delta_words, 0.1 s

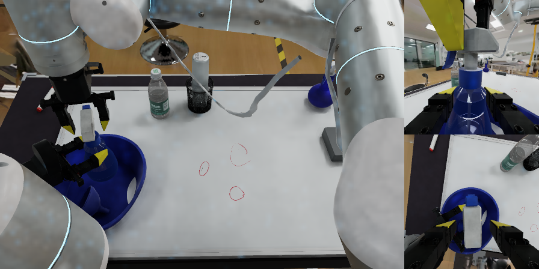R -255 588 516, -1 100 2, 98 0 19, 64. L -252 660 518, 72 13 68, 68 1 -73, 53. Camera 813, 1 76 64, 100 -2 0

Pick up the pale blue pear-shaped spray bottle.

R left 1 up 20 near 1 tipaway 0 open 23 L close 41
